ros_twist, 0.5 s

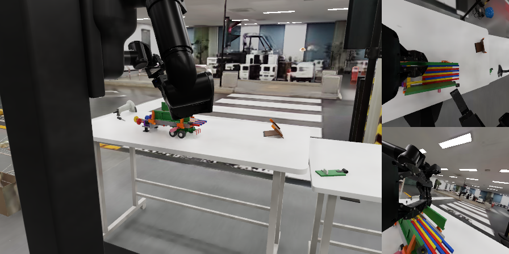R 437 -64 241, 90 44 -4, 9 -25 -96, 59. L 531 5 144, -4 -50 -87, -100 8 0, 9. Camera -728 -628 412, 89 37 -27, 39 -92 0

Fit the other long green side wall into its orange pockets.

right_twist: {linear: {x: 0.000, y: 0.000, z: 0.000}, angular: {x: 0.00, y: 0.00, z: 0.00}}
right_gripper: {position: 0.060}
left_twist: {linear: {x: 0.001, y: 0.000, z: -0.001}, angular: {x: 0.00, y: 0.00, z: 0.00}}
left_gripper: {position: 0.000}
